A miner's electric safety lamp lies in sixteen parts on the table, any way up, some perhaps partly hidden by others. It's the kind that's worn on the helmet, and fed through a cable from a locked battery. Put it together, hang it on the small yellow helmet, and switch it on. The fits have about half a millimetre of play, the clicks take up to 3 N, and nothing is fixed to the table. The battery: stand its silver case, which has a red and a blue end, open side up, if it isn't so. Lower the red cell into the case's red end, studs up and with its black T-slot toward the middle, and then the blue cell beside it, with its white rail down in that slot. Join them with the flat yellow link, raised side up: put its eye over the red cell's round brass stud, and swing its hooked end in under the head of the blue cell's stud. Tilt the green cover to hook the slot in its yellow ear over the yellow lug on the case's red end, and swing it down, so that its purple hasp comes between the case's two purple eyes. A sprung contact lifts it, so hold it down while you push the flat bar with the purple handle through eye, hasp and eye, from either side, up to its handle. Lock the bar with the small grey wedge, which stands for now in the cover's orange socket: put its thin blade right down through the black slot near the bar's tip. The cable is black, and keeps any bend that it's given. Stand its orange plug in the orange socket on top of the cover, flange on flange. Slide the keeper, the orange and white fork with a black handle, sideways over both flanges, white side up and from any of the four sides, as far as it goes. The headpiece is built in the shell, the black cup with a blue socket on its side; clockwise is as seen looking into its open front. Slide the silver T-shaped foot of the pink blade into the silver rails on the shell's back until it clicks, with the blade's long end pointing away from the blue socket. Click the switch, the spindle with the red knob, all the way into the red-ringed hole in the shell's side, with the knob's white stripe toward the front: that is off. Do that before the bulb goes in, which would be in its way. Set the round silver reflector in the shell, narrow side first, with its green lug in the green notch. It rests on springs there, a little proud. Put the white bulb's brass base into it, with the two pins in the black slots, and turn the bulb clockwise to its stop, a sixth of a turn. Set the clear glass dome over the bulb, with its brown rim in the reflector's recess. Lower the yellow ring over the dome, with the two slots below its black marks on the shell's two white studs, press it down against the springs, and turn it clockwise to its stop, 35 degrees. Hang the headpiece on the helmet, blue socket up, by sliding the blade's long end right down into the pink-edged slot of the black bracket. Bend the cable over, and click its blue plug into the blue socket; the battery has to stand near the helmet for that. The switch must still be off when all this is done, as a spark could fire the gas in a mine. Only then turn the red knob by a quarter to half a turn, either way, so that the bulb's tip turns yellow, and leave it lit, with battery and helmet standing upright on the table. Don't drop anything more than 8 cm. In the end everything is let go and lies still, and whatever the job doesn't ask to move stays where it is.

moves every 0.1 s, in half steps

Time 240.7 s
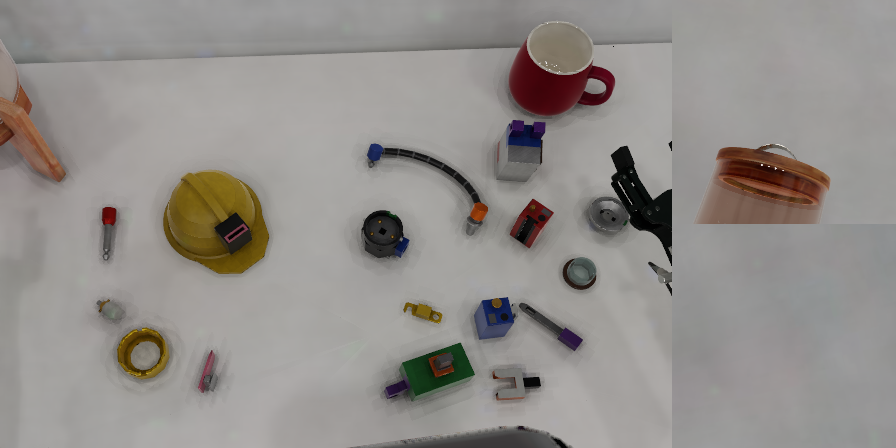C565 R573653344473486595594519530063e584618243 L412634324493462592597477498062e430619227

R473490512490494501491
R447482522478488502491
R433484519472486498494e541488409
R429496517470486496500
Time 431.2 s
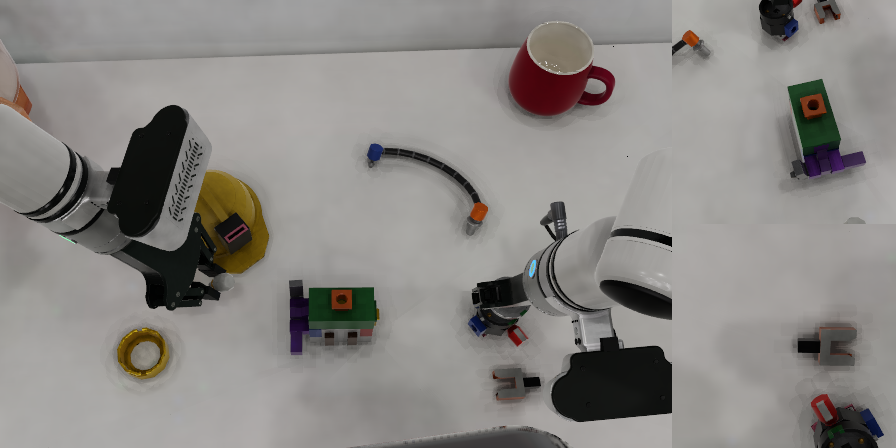C565 R541676313497596527401500490044e591603271 L470666312541591500482508402016e412578267

R494534502 L565492489492484475490
R498528498 L552492492495488480490
R498510500 L552494492495486480490
L566494491494482472490
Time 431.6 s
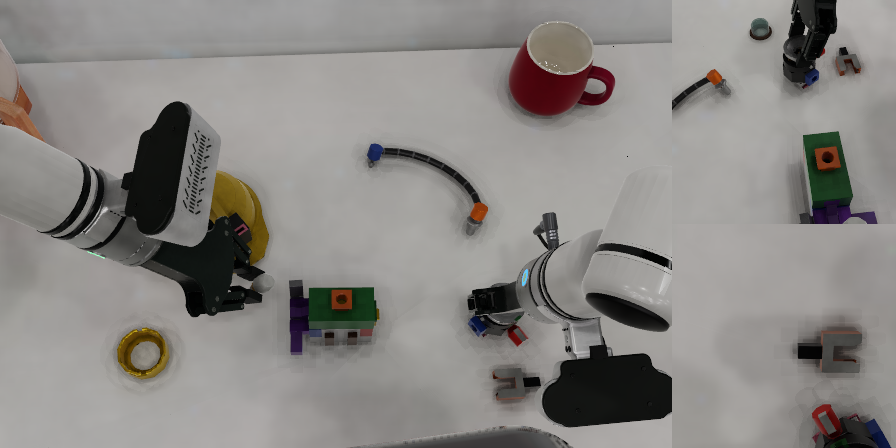C565 R540680313497596527400500490044e590604269 L481664311555584502494506400016e411583264

L551496490495490480490
L549502488495488480490
L568500491494482472490
L549502488495488480490
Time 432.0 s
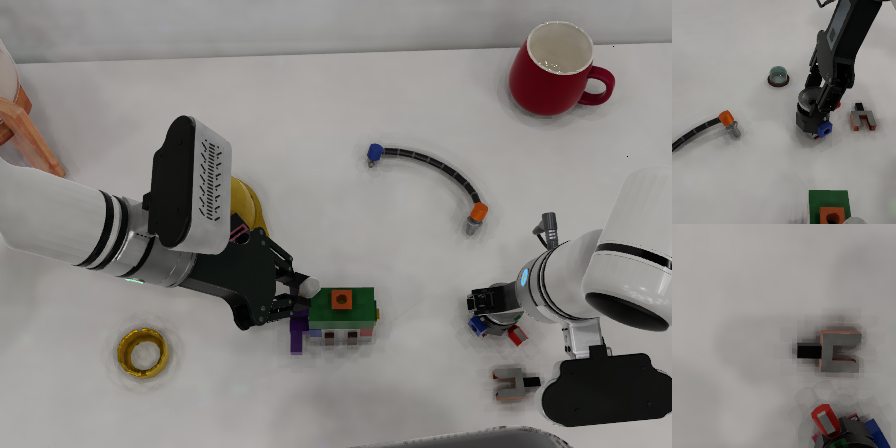C565 R540680313497596527401500490044e590604269 L492665309567574505505502400016e412590260

L546502493495490482490
L550502496495488480490
L549506490495488480490
L532502494497492486490e513532481
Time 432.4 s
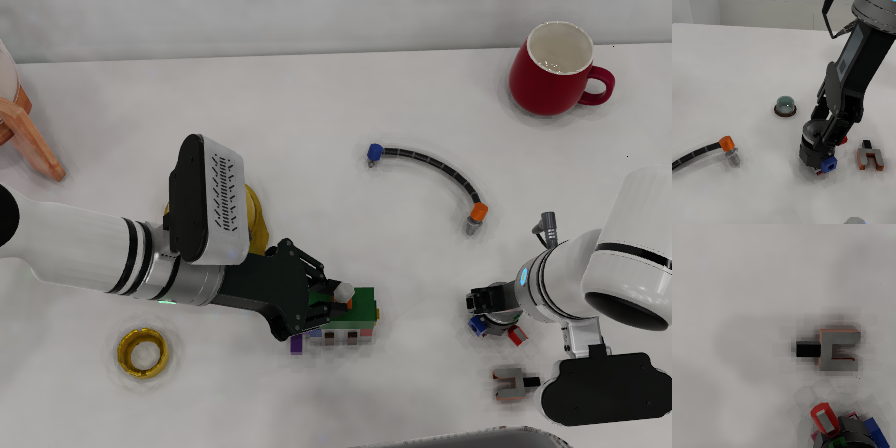C565 R540680313497596527401500490044e590604270 L499666308574567508512499401016e413596256

L528504494497494490490
L528506496497494490490
L524506496497496490490
L520504497497496492490
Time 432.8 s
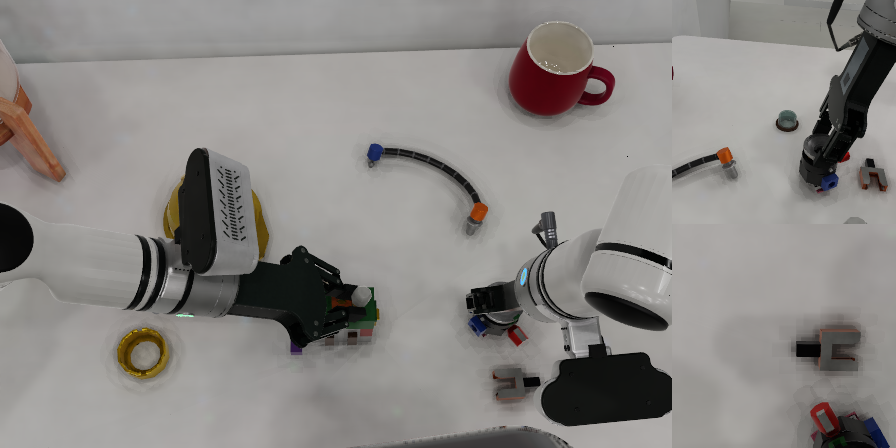C565 R540680313497596527401500490044e590604270 L504667308578562510516496401016e416601254

L520502497497496492490
L520502497497496492490
L518502499498496494490
L516502499500496494490
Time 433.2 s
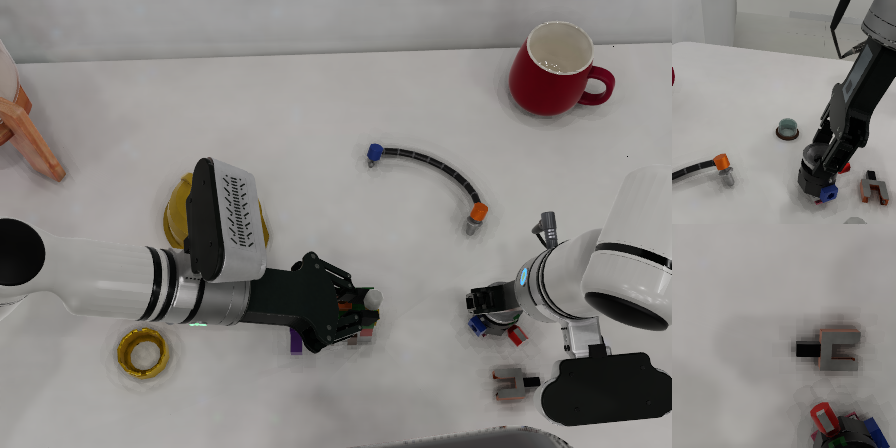C565 R540680313497596527401500490044e590604270 L507668307580558512518494402016e418603252

L512500499
L506498500
L504496502
L504496500
L504496500
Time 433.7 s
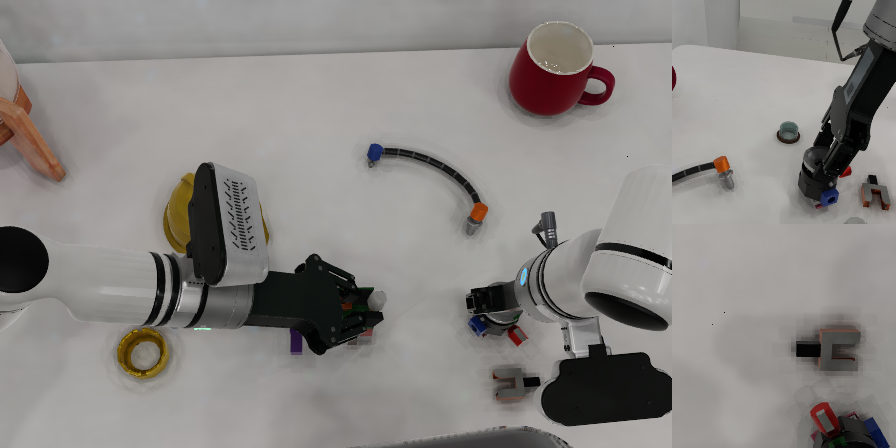C565 R540680313497596527401500490044e590604270 L508668307581557512519494402016e418604251

L504498500
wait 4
R500500500500502500490
R500500500500504500490
hold
hold
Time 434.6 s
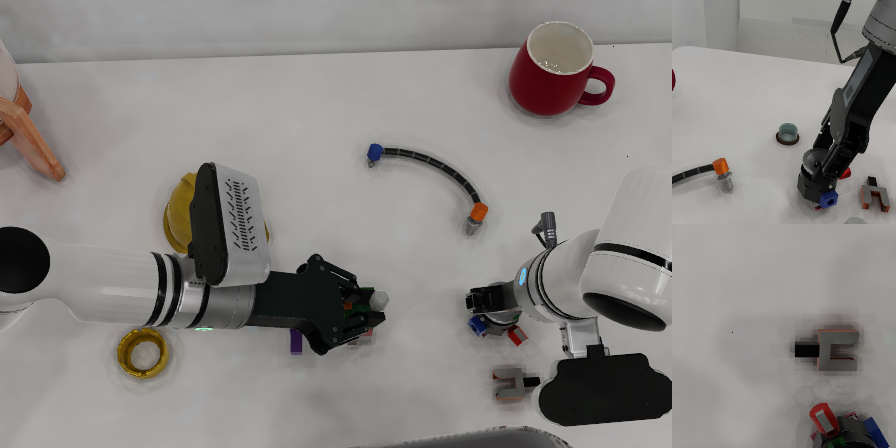C565 R540680314497596527400500491044e590604270 L508668307581557512519494402016e418604251

R500502500
R500504500
R500504500
R500506498
R500508498
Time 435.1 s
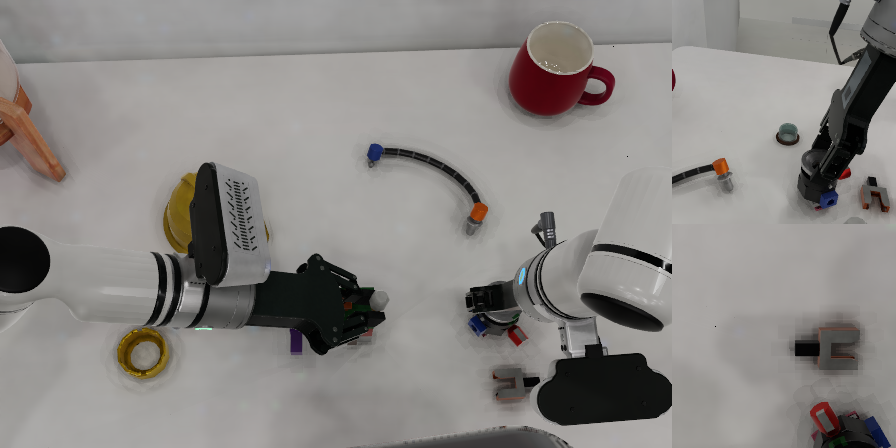C565 R540681314497596527400500491044e590605269 L508668307581557512519494402016e418604251

R500508498
R500506498
R500506498
R500506498
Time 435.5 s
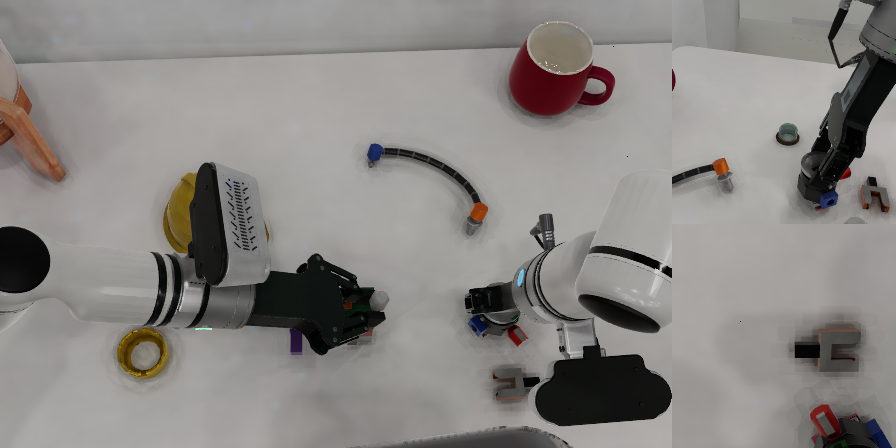C565 R540681314497596527400500491044e590605269 L508668307581557512519494402016e418604251

R500504498
R500502496
hold
hold
hold
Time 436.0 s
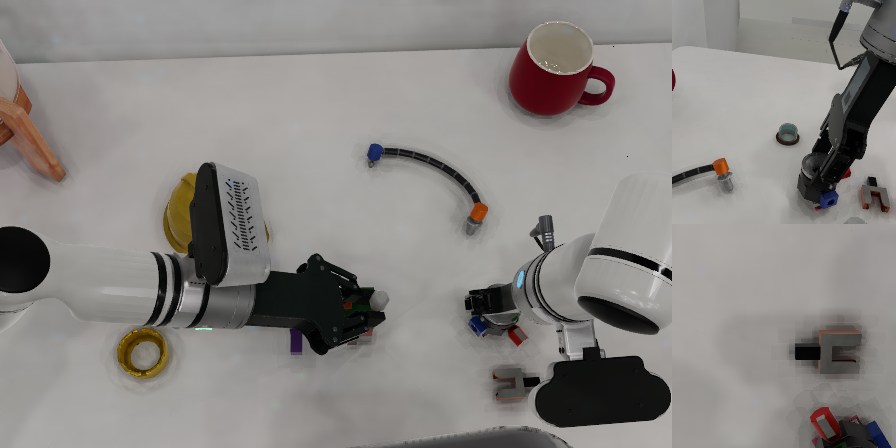C565 R540682314497596527400500491044e590605269 L508668307581557512519494402016e418604251

hold
hold
R500500500500500500516
R500500500500500500516
R500500500500500500512
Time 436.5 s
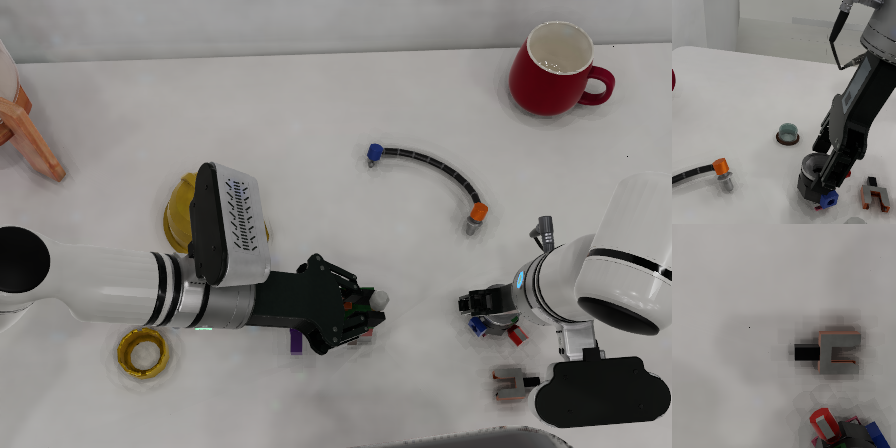C565 R540682313497596527400500491057e590605269 L508668307581557512519494402016e418604251

hold
hold
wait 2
R502476494
R503450486
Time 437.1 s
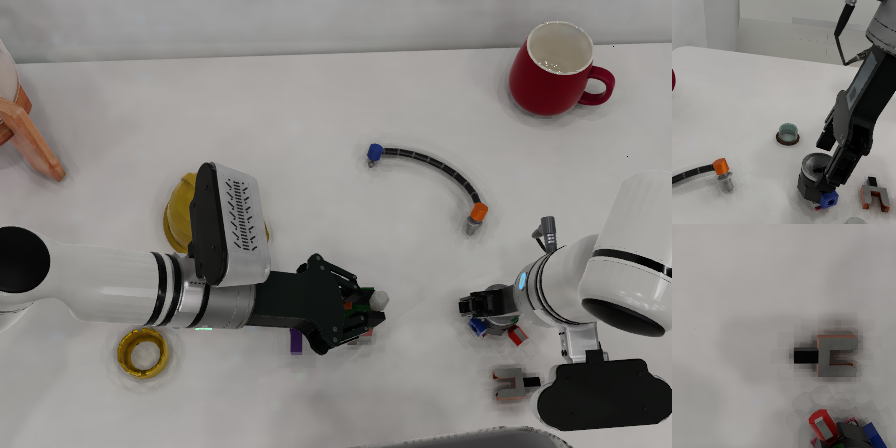C565 R540679312497596527400500492058e590604270 L508668307581557512519494402016e418604251

R493434488498488498470
R483432491498476496470
R474438498498470494480
R470446500496466494500
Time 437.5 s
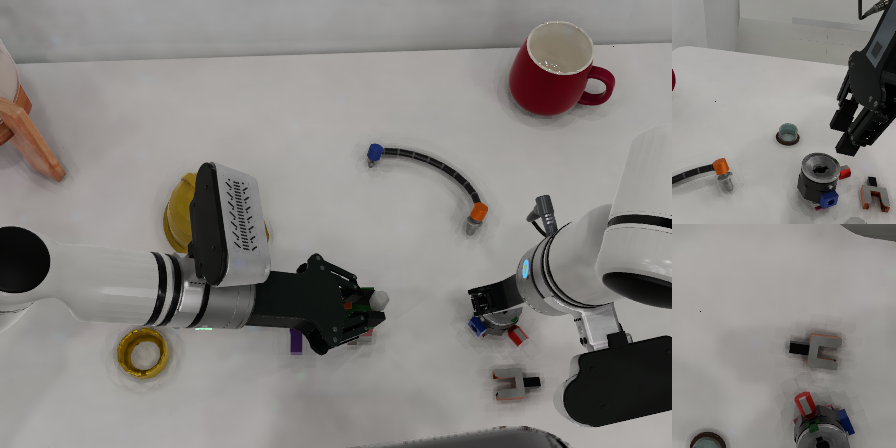C565 R536667310496597523403502475029e588599276 L508668307581557512519494402016e418604251

R468452502496464494500
R472456502495464492500
R470458502493464492500
R468458502494466494500
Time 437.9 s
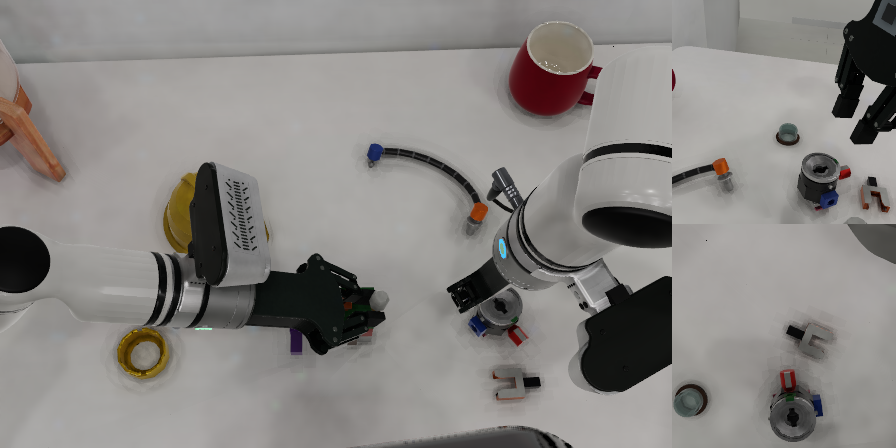C565 R530658309495598517414504450028e583592284 L508668307581557512519494402016e418604251

R470462502496466494500e466470529
R470464500496464494500
R468468498494466494500
R466468499494466494500
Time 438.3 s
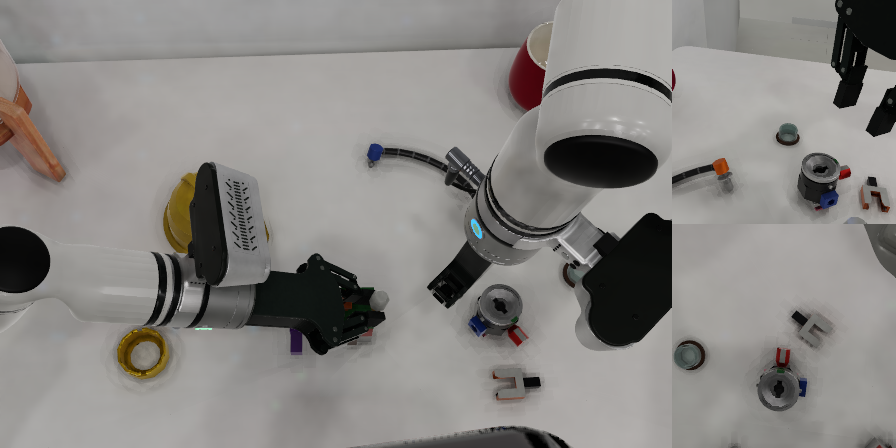C565 R524652309495599512430505429028e576586290 L508668307581557512519494402016e418604251

R468470500494464494500
R466472499494464494500
R468476498494466494500
R466478497494466494500
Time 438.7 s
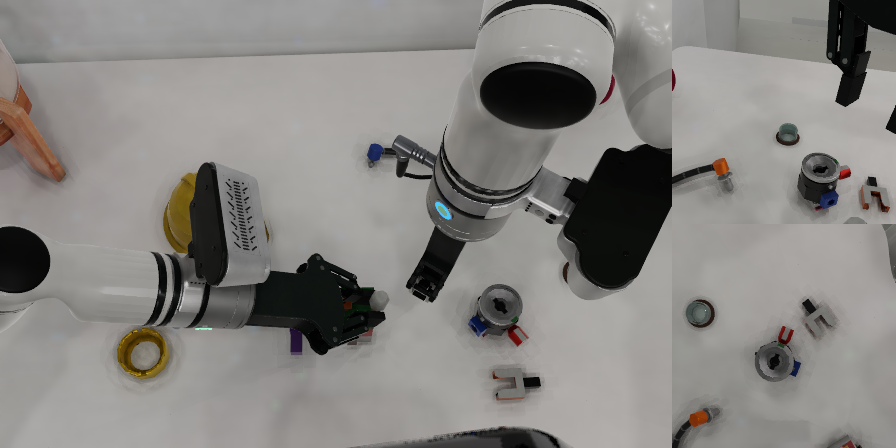C565 R518647308497600506451504413028e568579294 L508668307581557512519494402016e418604251

R468482498494466494500
R468484496493464492500
R468486496493466492500
R466488497494466494500
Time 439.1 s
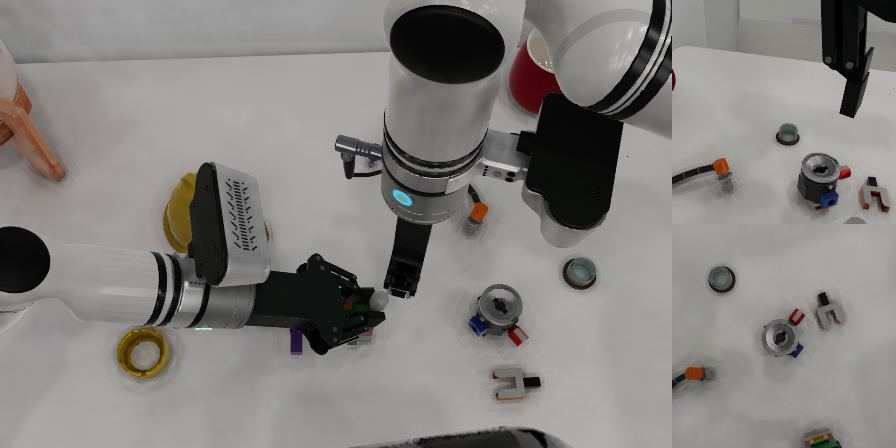C565 R512644308501600501475501403028e559574295 L508668307581557512519494402016e418604251

R468492496494464494500
R465494495494464494500
R467496494494468494500
R472496496496474496500e458474495
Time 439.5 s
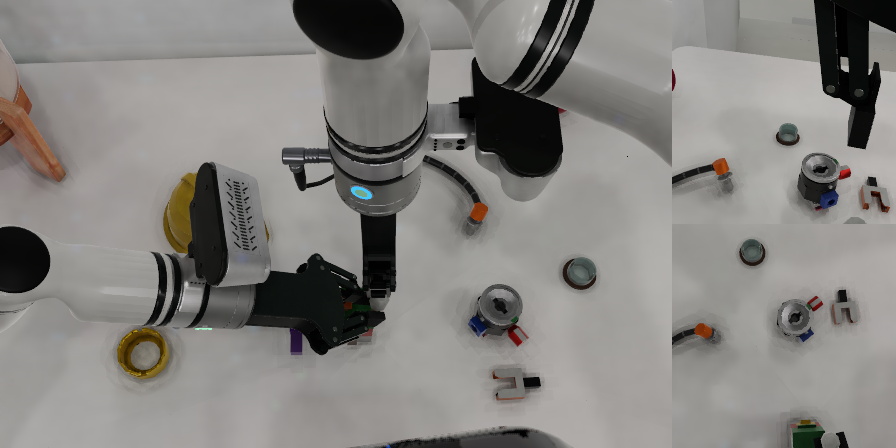C565 R506643307506600498500498400028e550570295 L508668307581557512519494402016e418604251

R476498498496480496500
R486496499498490498500
R488500499498490498500
R488502497498486498500
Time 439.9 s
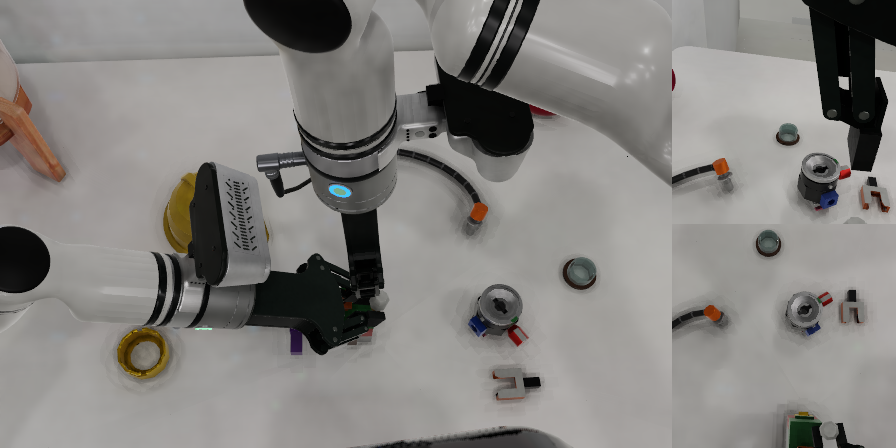C565 R503643307508600496510496401028e545568294 L508668307581557512519494402016e418604251

R482504497498484498500
R482504497496484498500
R486502497498488498500
R492500499
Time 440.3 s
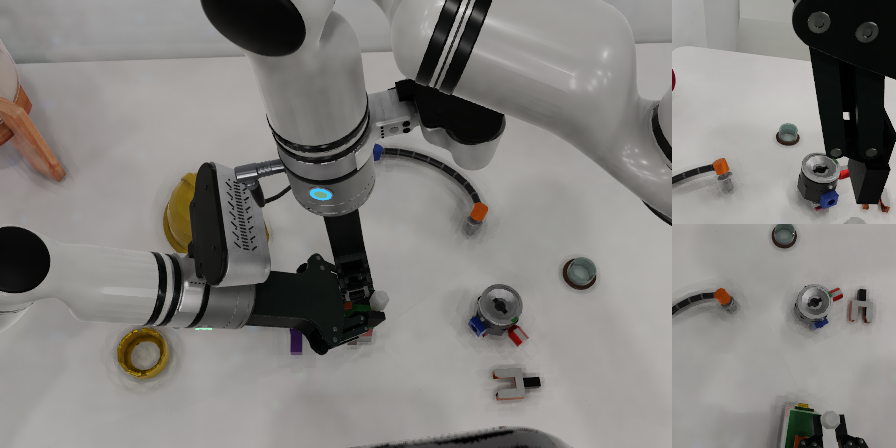C565 R501644307510599496519494402028e541567293 L508668307581557512519494402016e418604251

hold
hold
hold
hold
R516524503
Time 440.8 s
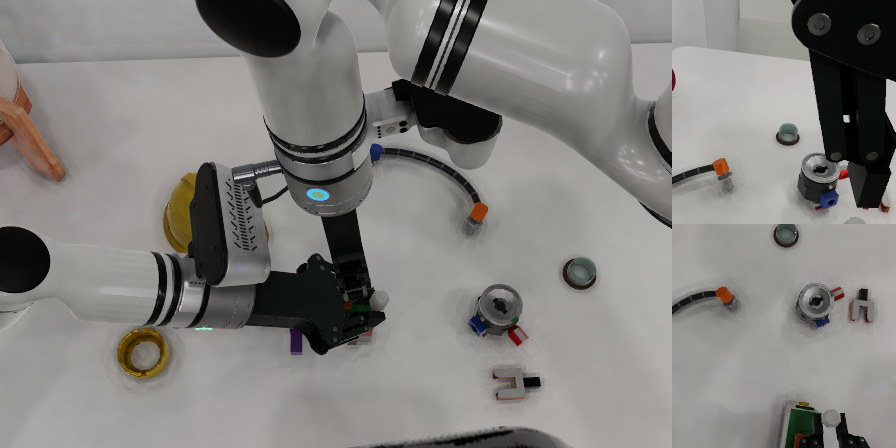C565 R501645307510599496520494402028e541567293 L508668307581557512519494402016e418604251

R533548506
R528536504
R522530504
R521534506
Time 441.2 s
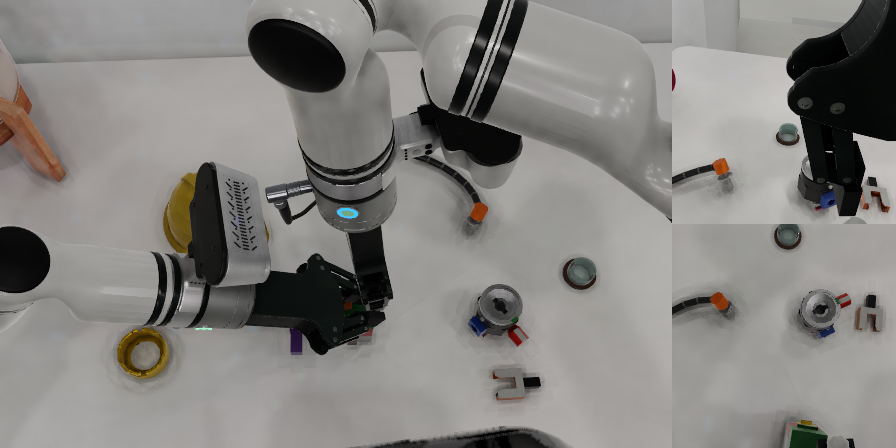C565 R506652308510599496520494402028e546572293 L508668307581557512519494402016e418604251

R525538506
R514522501
R506520500
R504520500
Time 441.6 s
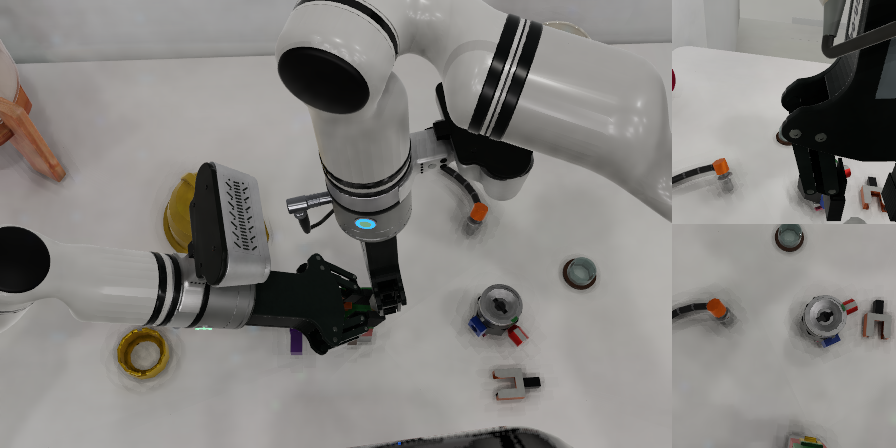C565 R508657308510599496520494402028e548575293 L508668307581557512519494402016e418604251

R506522500
R504518500
R502512500
R502512500
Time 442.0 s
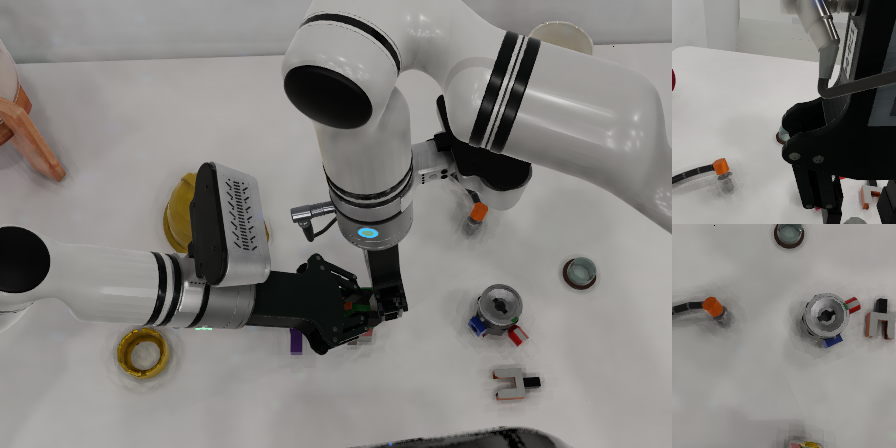C565 R509660308510599496520494402028e549577293 L508668307581557512519494402016e418604251

R504514500
R504516498
R502512500
R500506500
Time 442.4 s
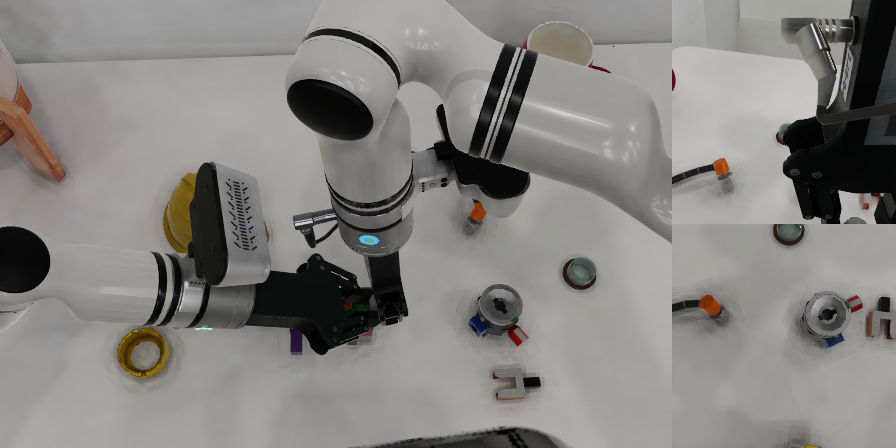C565 R509663308510599496520494402028e549578293 L508668307581557512519494402016e418604251

hold
R502500500500500500480
R502500502500500500480
R502500502500500500488
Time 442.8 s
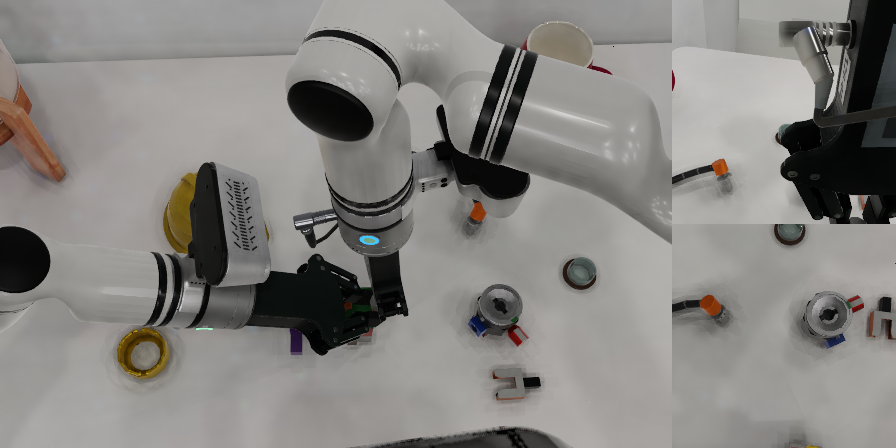C565 R509663308510599496520494402015e549578293 L508668307581557512519494402016e418604251

R502500500498500500493
R502500500500500500493
R502500500500502498493
hold
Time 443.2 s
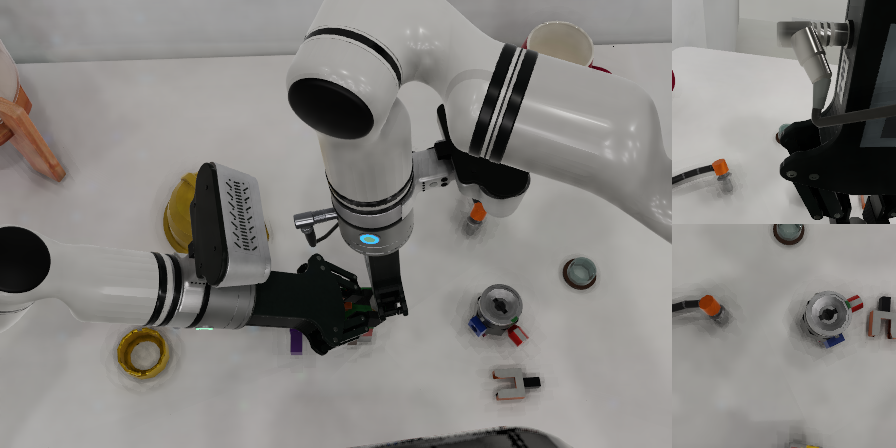C565 R509663308510599495519494402015e549578293 L508668307581557512519494402016e418604251

hold
hold
hold
L500500500500500500517
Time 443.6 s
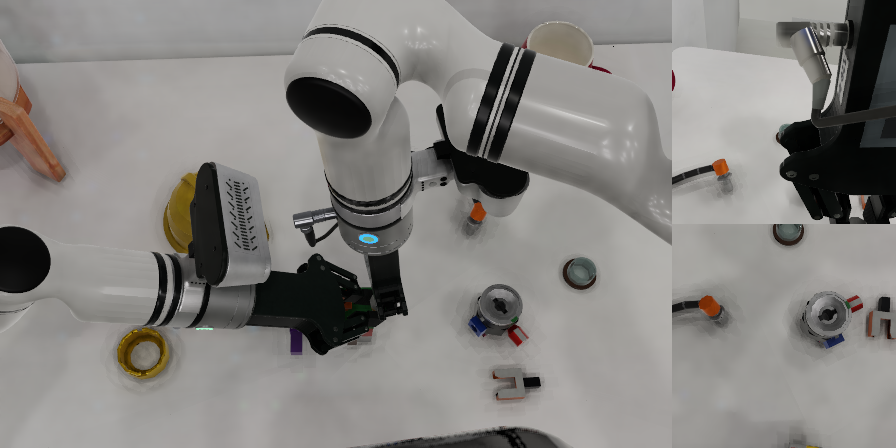C565 R509663308510599495519493402015e549578293 L508668307581557512519494402017e418604251

L500500500500500500517
L498500500500500500513
R496500500
R496500500
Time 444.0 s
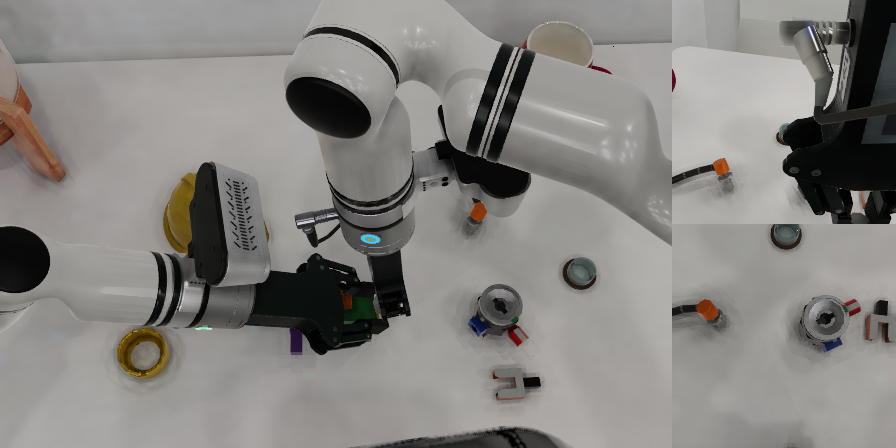C565 R510663308511599495519493402015e549578292 L508668307581557512519494402032e418604251

R496500500
hold
L484488497
L465476495
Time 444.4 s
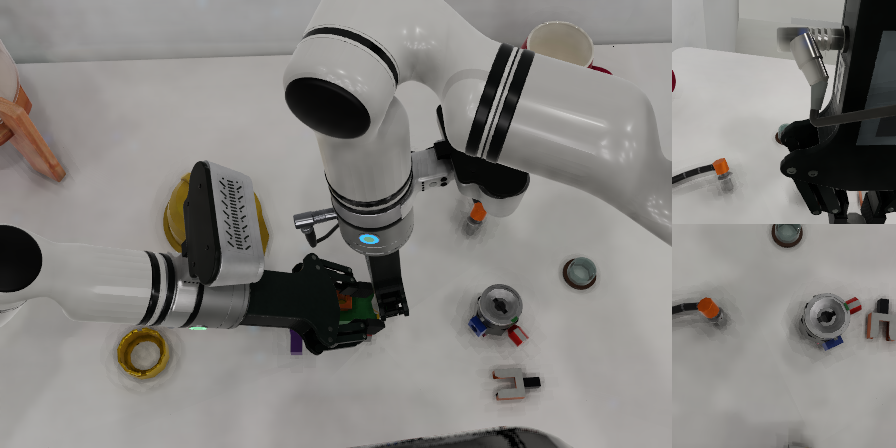C565 R509663308510599495519493402015e549578292 L506666307581557512519494402032e416603251

L457472493
L455472493
R529504506504488498490 L474484496
R559508512508476495490 L490496499
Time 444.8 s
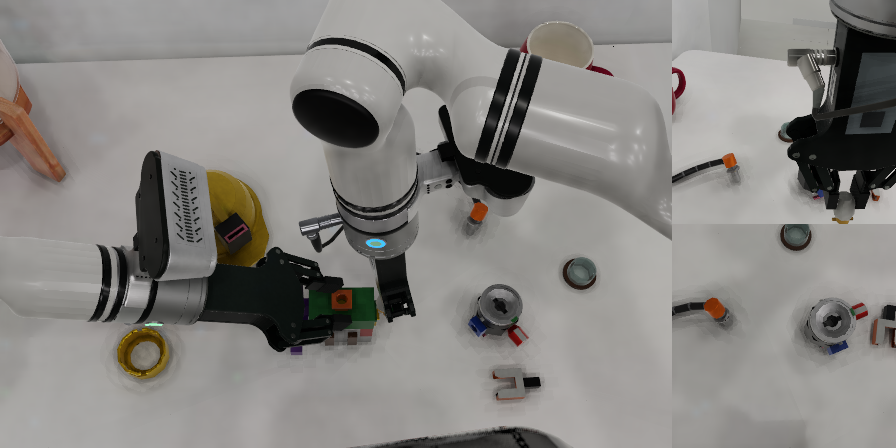C565 R512663308511599498526495403015e551579293 L499662306581557512519494402032e411600249

R551508510504486496490 L502500496
R551508510504486494490
R563510511507478491490
R567508513508480493490
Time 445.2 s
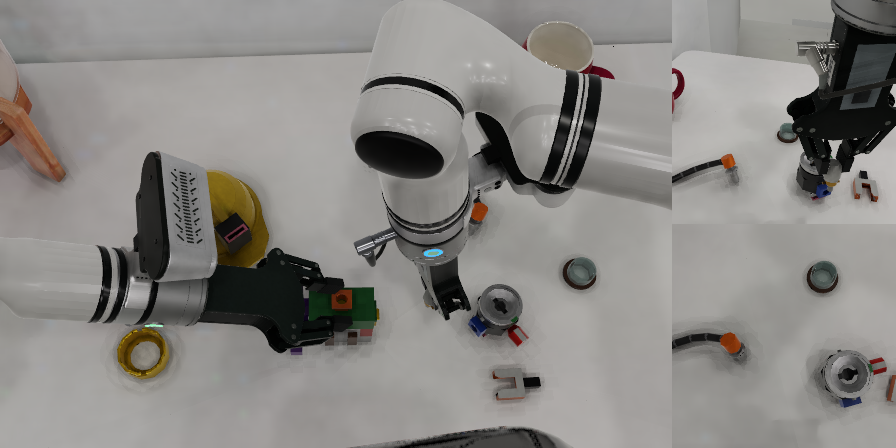C565 R523665310516599504539498408015e560580293 L499662306581557512519494402032e411600248

R569508513506480494490
R571510515507478491490
R567512511508480493490
R551516508506484496490
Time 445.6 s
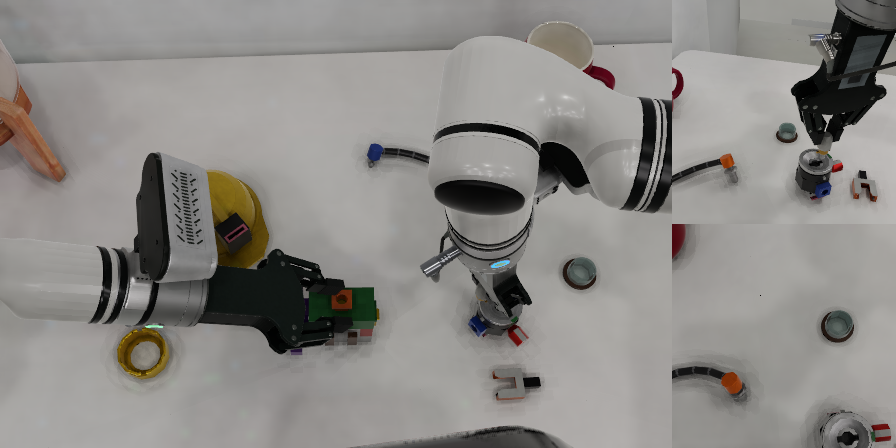C565 R535667313519597512552500415015e570580293 L499662305581557512519494402032e411601248

R541518507504488496490
R531518506502490496490
R524514504502494498490
R514514503
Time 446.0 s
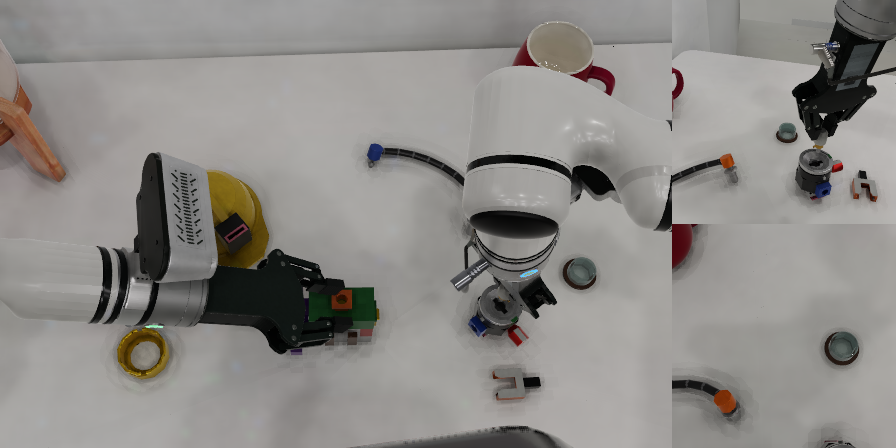C565 R541671314520597515558501418015e574582292 L499662305581557512519494402032e411601248

R508516499
R504516500
R502516498
R502516500
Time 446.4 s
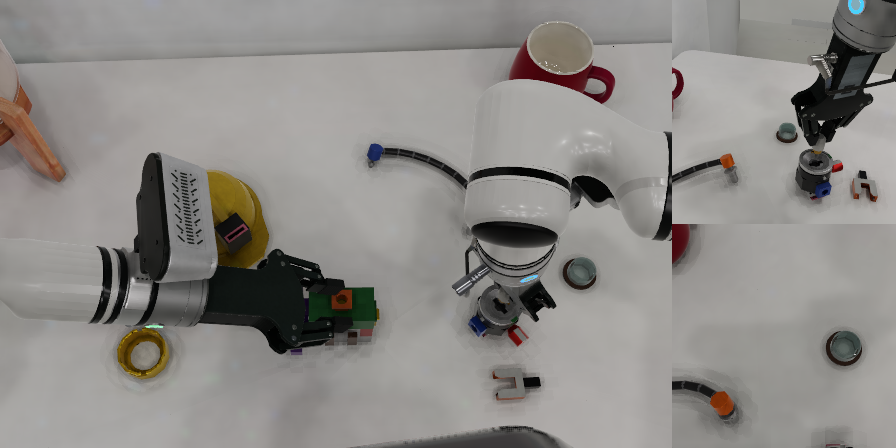C565 R541673314520597515558501418015e575583291 L499662305581557512519494402032e411601248

R504518500
R504512500
R504506498
hold
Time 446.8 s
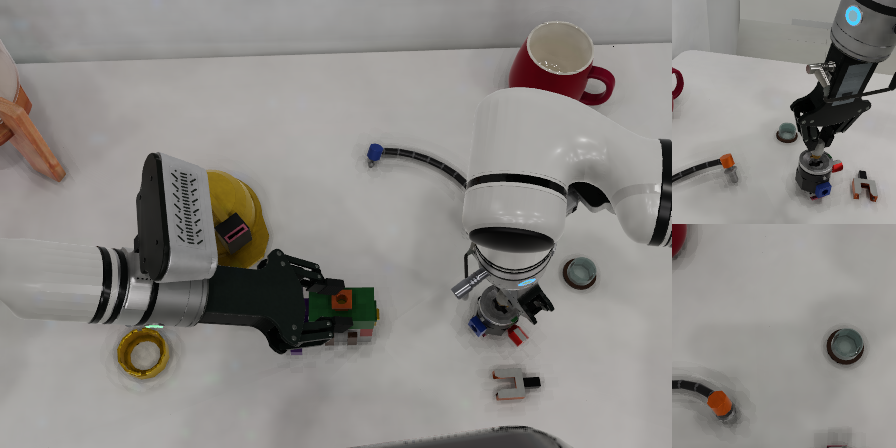C565 R541675314520597515558501418015e574584291 L499662305581557512519494402032e411601248

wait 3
R500502500
R500504500
R500506500
R500506498
hold
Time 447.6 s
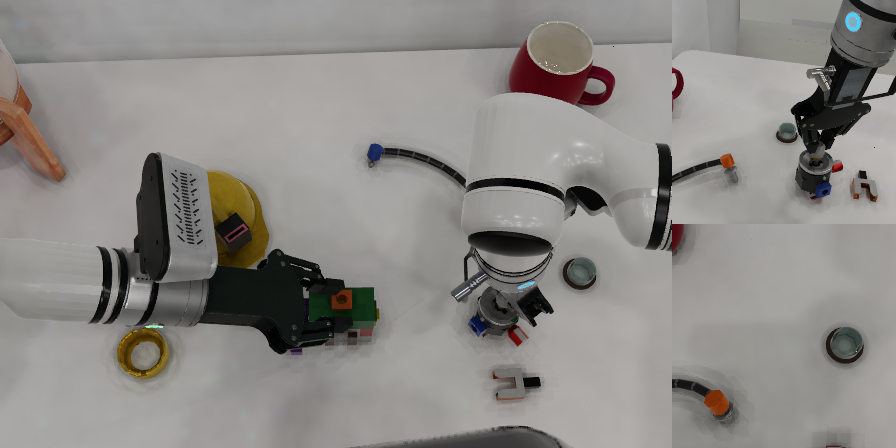C565 R541676314520597515558501418015e574584291 L499662305581557512519494402032e411601248

hold
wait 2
R500504500
R500506500
R500506500
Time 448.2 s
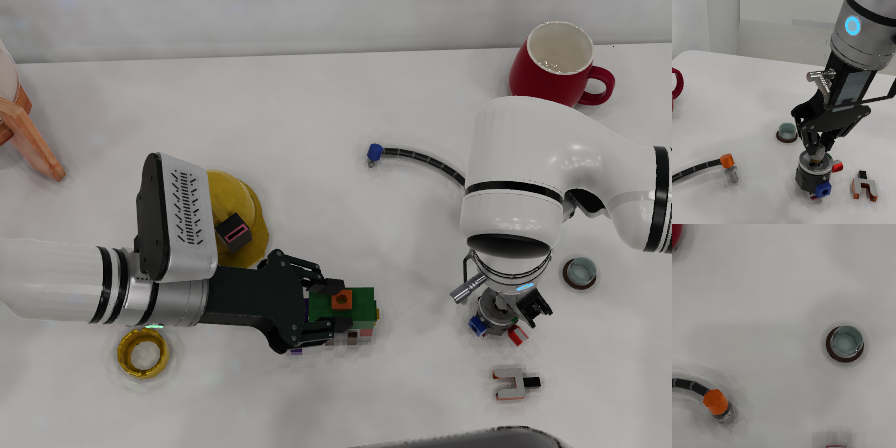C565 R541677314520597515558501418015e574585291 L499662305581557512519494402032e411601248

R500506500
R500506500
R500506500
R500506500
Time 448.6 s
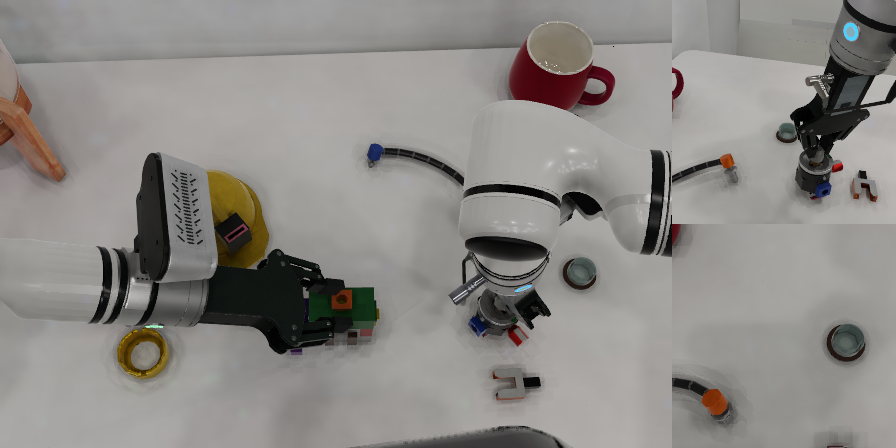C565 R541678314520597515557501418015e574585290 L499662305581557512519494402032e411601248

R500506500
R500506500
R502506500
R502506500
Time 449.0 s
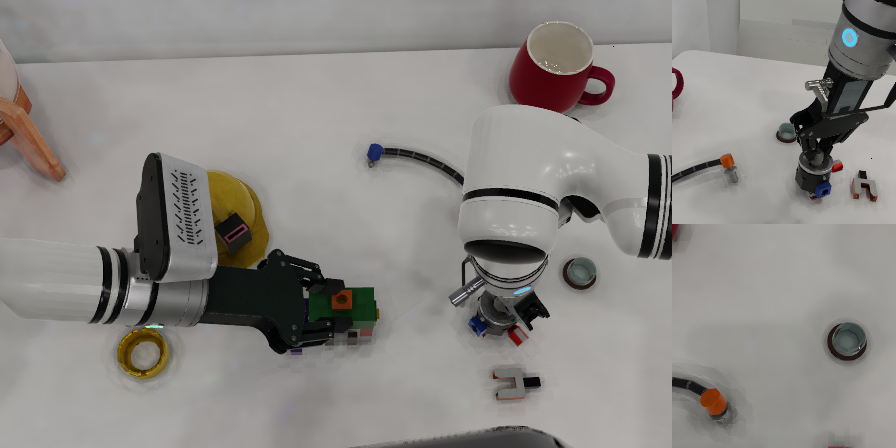C565 R541679314520597515557501418015e574586290 L499662305581557512519494402032e411601248

R500506500
hold
hold
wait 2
R500500500498516502490
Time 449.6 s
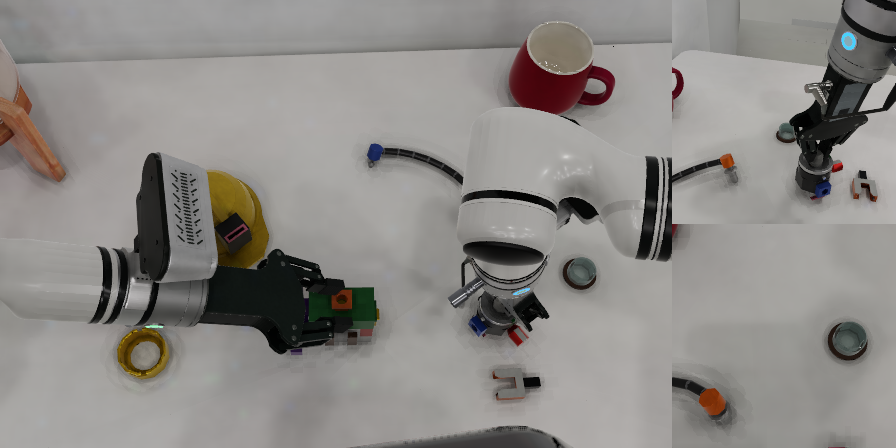C565 R541680314520597514556501417015e573586290 L499662305581557512519494402032e411601248

R500498500498532502490
R500498498500540500490
R500500496500540500490
R500500496498538500490
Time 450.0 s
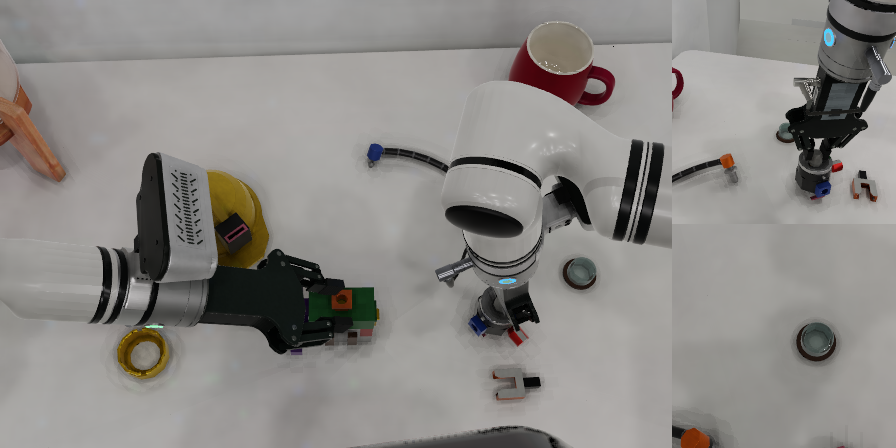C565 R542680314522597508531501405015e571587290 L499662305581557512519494402032e411601248

R500498498498538500490
R498498496498540500490
R498498496500540500490
R498500496500538500490
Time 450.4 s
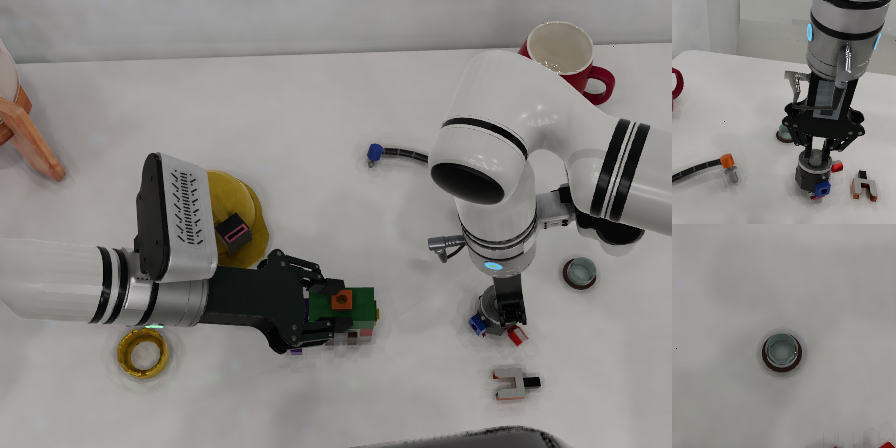C565 R542680313524597501502501400015e568588290 L499662305581557512519494402032e411601248

R498500496498538500490
R498498496498540500490
R498498496498540500490
R498498496498538500490
